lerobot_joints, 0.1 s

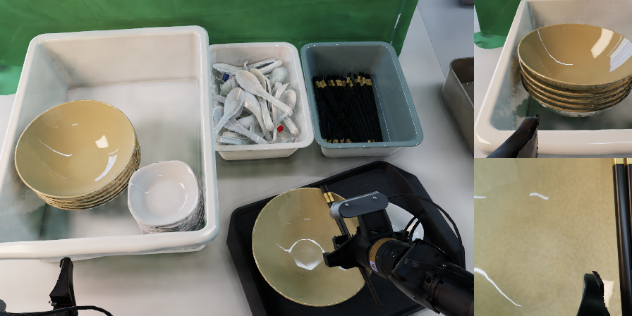R joints 31 71 -29 -21 26 35, 243 -190 94, 48 12 -87, 26 -97 0, 41. L joints 4 2 -17 0 36 2, 162 305 234, 96 5 -26, 4 -100 -3, 99. Camera 9 17 778, 52 -1 -86, -2 -100 0
{"right_j1.pos": 30.9, "right_j2.pos": 70.7, "right_j3.pos": -28.8, "right_j4.pos": -20.6, "right_j5.pos": 25.9, "right_j6.pos": 34.7, "right_grip.pos": 41, "left_j1.pos": 3.8, "left_j2.pos": 1.8, "left_j3.pos": -17.5, "left_j4.pos": 0.0, "left_j5.pos": 36.1, "left_j6.pos": 2.4, "left_grip.pos": 99}

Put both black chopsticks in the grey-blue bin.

{"right_j1.pos": 30.7, "right_j2.pos": 70.8, "right_j3.pos": -27.8, "right_j4.pos": -20.2, "right_j5.pos": 24.6, "right_j6.pos": 34.2, "right_grip.pos": 40, "left_j1.pos": 3.5, "left_j2.pos": 2.6, "left_j3.pos": -18.1, "left_j4.pos": -0.1, "left_j5.pos": 36.3, "left_j6.pos": 2.1, "left_grip.pos": 99}
